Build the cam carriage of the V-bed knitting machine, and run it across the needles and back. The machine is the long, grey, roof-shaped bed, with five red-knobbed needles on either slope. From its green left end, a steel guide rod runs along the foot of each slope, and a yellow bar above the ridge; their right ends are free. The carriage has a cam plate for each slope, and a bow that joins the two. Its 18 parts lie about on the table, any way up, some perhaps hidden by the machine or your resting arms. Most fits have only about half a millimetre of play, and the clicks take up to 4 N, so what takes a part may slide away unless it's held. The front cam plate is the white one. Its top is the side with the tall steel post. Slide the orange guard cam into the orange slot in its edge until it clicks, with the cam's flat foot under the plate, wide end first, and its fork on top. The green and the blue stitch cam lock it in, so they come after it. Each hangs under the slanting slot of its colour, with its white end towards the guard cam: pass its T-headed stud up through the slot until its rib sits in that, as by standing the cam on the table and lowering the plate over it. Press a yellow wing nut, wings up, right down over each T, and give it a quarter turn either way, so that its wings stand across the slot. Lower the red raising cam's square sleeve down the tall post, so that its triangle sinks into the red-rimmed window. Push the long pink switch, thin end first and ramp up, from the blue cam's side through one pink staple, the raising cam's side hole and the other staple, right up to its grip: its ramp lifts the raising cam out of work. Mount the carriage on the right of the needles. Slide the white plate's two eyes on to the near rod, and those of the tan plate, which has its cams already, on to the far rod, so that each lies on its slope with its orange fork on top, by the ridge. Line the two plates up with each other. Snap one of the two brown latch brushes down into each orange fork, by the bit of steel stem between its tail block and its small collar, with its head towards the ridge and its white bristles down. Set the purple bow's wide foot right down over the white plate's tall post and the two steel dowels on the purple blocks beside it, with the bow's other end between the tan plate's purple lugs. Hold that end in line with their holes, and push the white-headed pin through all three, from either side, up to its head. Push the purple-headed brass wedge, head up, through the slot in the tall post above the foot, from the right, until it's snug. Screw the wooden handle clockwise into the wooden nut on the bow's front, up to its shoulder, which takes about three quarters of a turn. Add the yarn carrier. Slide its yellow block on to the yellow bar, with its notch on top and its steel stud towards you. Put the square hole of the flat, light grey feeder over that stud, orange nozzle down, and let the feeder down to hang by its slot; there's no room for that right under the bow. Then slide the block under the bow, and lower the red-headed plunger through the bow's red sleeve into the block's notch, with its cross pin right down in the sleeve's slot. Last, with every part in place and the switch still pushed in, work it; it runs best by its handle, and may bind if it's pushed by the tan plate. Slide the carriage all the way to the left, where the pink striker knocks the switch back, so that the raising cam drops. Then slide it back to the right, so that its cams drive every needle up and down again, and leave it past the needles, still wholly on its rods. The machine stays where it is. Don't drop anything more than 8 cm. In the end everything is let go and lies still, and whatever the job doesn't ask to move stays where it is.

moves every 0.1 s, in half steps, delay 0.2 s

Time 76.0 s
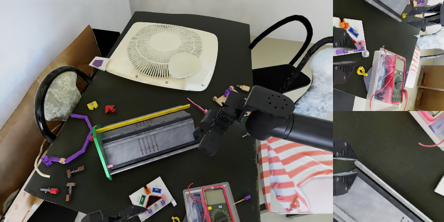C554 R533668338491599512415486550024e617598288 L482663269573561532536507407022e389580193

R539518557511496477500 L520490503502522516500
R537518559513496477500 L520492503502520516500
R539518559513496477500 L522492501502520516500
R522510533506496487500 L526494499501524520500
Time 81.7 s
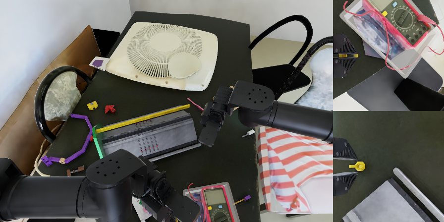C554 R544673354512596524411500546024e610593293 L500664269526595480429505430005e405593259

L467476524503536492496
L464480528503536494496
L464486526502538496496
L466490528504538499496e507510509
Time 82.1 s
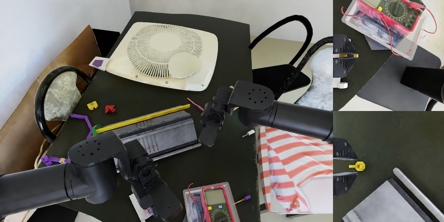C554 R544673354512596524411500546024e610593293 L494660272525594474415508448005e402591257

L466496526506538499496e512512514
L469500524504538499496
L469506522504538502496
L471510523505538505496
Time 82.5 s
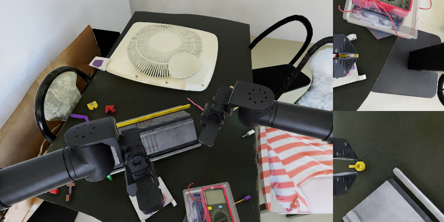C554 R544673354512596524411500546024e610593293 L486659276518594471404510474005e404592259

L473516519505538505496
L474520517505536507496
L476526515505536509496
L480528514505538509496e534486535
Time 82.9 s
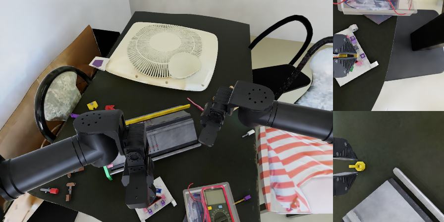C554 R544673354512596524411500546024e610593293 L479663280504596472400506504005e409592264

L491518509503524504496e523476525
L491514509503512504496
L491518507502508502496
L496520503500510502496
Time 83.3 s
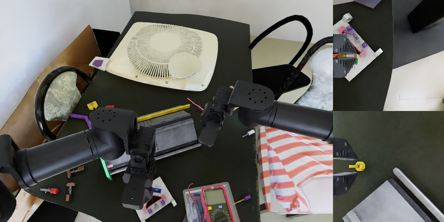C554 R544673354512596524411500546024e610593293 L477668282497597474402502520005e413591268

L498516504500508502496e513488512
L499512504502506502496e511482511
L495510507504506502496
L498512504502508500496
